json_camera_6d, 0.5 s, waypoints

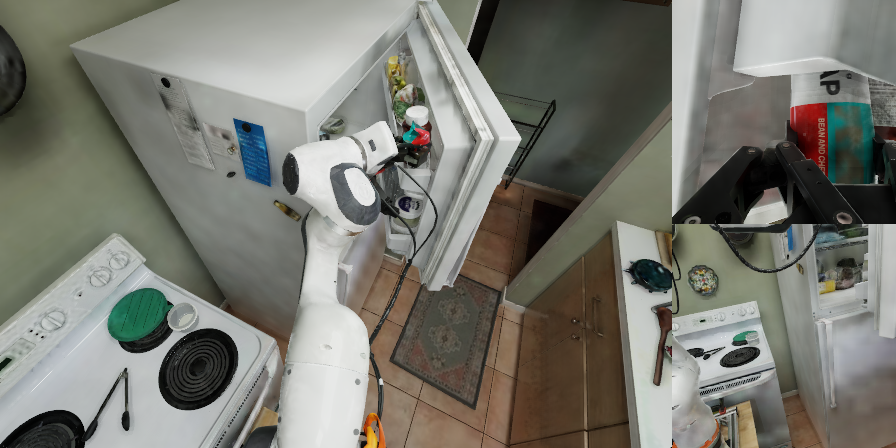R 187 -181 708, 77 -29 56, -62 -49 61, 47. Camera 1056, 1 -64 -77
{"arm": {"position": [0.187, -0.181, 0.708], "rotation": [-0.103, 0.822, 0.561, -0.624, -0.492, 0.606], "gripper": 0.047}}

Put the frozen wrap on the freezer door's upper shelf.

{"arm": {"position": [0.187, -0.181, 0.708], "rotation": [-0.098, 0.823, 0.559, -0.624, -0.488, 0.610], "gripper": 0.068}}
